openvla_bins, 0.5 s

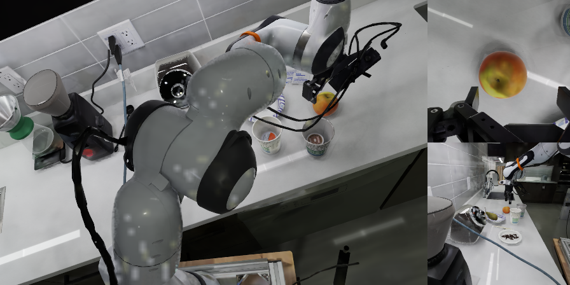R 330 -148 939, 26 46 85, -77 63 -10, 88. Camera 925, -26 -45 -85

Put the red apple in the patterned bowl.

128 128 128 128 128 128 255
